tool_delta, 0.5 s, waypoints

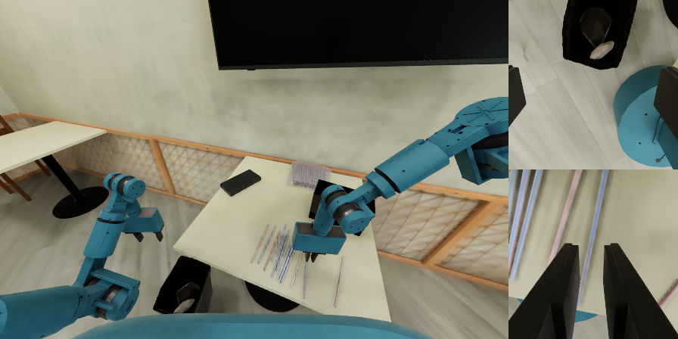R 194 597 314, -1 100 1, 99 1 -11, 13. L -421 631 411, 0 100 1, 100 0 1, 72. Base. Camera 684, 0 58 82, 100 0 0

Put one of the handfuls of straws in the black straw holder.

R499502561500499521508 L500500500500500500500 B500500500
